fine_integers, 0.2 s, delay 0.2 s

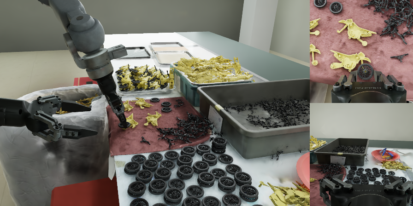R 428 -223 186, 96 12 -26, 12 -99 -1, 102. L 506 55 29, 31 5 -95, 17 -99 0, 39. Camera 453 -701 421, 19 90 -39, 98 -20 0
42814,-22253,18590,-24188,-1393,-18605,10180,50596,5451,2903,-30644,-2612,-4872,3901

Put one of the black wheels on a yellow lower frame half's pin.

42814,-22253,18590,-24188,-1393,-18605,10180,50632,5421,2377,-30649,-2594,-4876,2800
